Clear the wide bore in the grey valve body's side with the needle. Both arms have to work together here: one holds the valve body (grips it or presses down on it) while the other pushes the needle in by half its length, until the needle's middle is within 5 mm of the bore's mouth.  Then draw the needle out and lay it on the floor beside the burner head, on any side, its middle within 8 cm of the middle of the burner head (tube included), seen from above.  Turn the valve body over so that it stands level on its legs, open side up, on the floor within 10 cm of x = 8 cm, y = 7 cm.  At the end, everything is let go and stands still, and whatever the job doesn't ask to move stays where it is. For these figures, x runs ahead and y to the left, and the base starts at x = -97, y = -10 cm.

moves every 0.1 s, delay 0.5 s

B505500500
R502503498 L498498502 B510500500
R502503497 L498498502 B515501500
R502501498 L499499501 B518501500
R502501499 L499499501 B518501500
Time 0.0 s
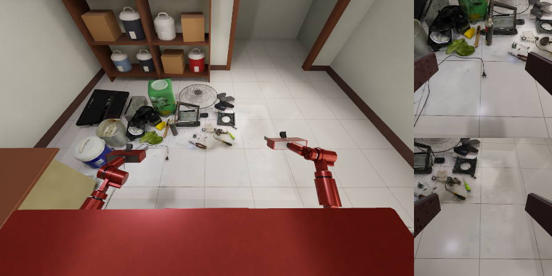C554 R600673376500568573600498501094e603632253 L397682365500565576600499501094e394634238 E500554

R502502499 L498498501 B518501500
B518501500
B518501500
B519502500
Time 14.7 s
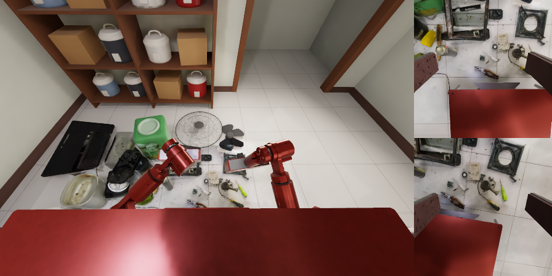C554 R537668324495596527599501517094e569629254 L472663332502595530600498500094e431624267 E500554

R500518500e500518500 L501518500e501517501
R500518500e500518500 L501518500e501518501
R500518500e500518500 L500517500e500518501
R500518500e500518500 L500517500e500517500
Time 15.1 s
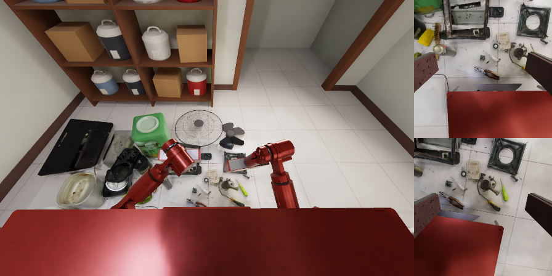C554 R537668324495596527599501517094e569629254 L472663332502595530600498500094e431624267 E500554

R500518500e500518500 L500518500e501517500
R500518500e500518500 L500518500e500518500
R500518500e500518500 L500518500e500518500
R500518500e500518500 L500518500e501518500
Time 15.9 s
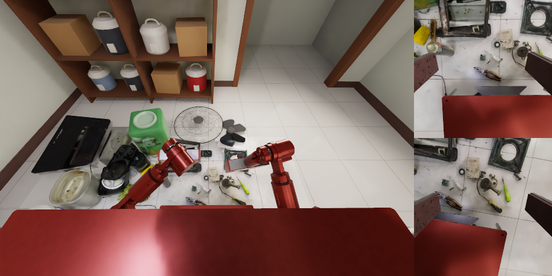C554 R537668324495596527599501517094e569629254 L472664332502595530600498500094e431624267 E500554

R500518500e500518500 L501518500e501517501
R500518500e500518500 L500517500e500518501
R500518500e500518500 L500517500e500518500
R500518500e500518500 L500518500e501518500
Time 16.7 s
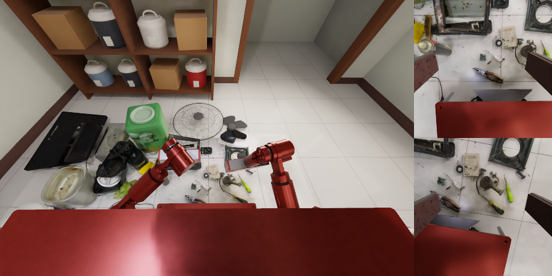C554 R537668324495596527599501517094e569629254 L472664332502595530600498500094e431624267 E500554

R500518500e500518500 L500518500e501517500
R500518500e500518500 L501518500e501517501
R500518500e500518500 L501518500e500517501
R500518500e500518500 L500517500e501518501
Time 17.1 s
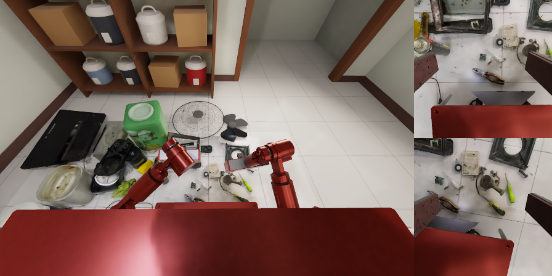C554 R537668324495596527599501517094e569629254 L472664332502595530600498500094e431624267 E500554

R500518500e500518500 L500517500e501518500
R500518500e500518500 L501518500e501518500
R500518500e500518500 L500518500e500517500
R500518500e500518499 L500518500e500517500
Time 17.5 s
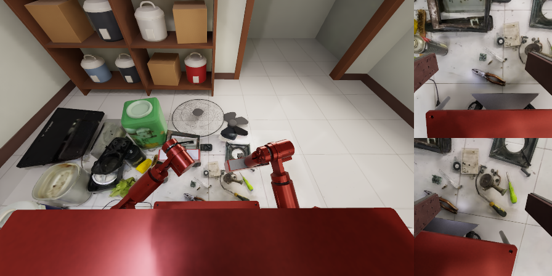C554 R537668324495596527599501517094e569629254 L472664332502595530600498500094e431624267 E500554

R500518501e500518500 L500518500e500517501
R500518500e500518500 L500518500e500518501
R500518500e500518500 L500517500e501518500
R500518500e500518500 L500518500e501517500
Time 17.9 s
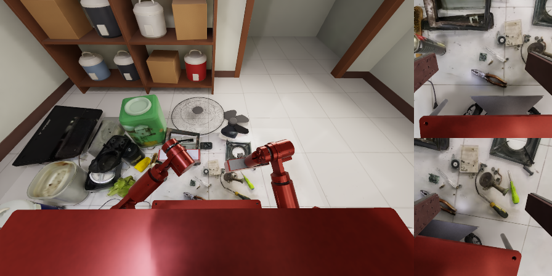C554 R537668324495596527599501517094e569629254 L472664332502595530600498500094e431624267 E500554

R500518500e500518500 L501518500e500517501
R500518500e500518500 L500518500e501517501
R500518500e500518500 L500518500e501518500
R500517500e500518500 L500518500e501518500
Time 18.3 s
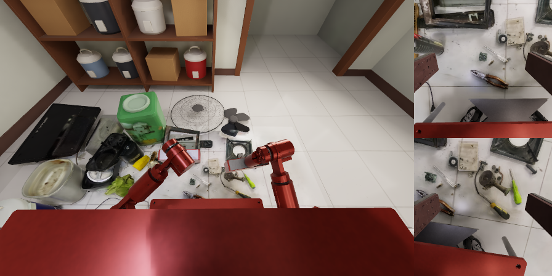C554 R537668324495596527599501517094e569629254 L472664332502595530600498500094e431624267 E500554

R500518500e500518500 L500518500e500517501
R500518500e500518499 L500518500e500517501
R500518500e500518499 L501517500e501517500
R500518500e500518500 L500517500e501518500
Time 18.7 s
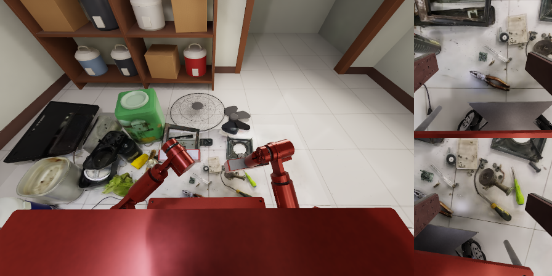C554 R537668324495596527599501517094e569629254 L472664332502595530600498500094e431624267 E500554

R500518500e500518500 L500518500e501518501
R500518500e500518500 L500518500e500518501
R500518500e500518500 L501518500e501517500
R500518500e501518500 L501518500e501517500
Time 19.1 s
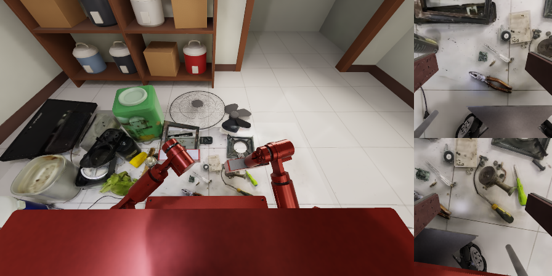C554 R537668324495596527599501517094e569629254 L472664332502595530600498500094e431624267 E500554

R500518500e501518499 L500518500e500518501
R500518500e500518499 L500518500e500518501
R500518500e500518499 L500518500e501518500
R500512500e500512500 L500511500e501512500
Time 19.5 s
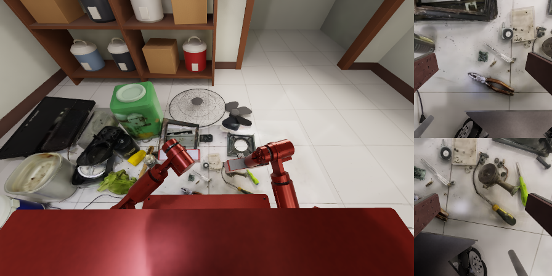C554 R537668324495596527599501517094e569629254 L472664332502595530600498500094e431624267 E500554

R500506500e500506500 L501505500e501506501
R500503500e500504500 L501503500e501503501
R500503500e500505500 L500503500e501504501
R500503500e499505501 L500503500e501505501
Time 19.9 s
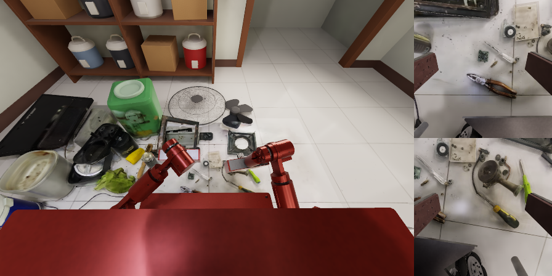C554 R537668324495596527599501517094e569628254 L472664332502595530600498500094e431623267 E500554

R500503500e500504500 L500503500e501504501
R500503500e500504500 L500503500e500503501
R500503500e500504500 L500503500e501504501
R500503499e499505500 L500503500e501504501
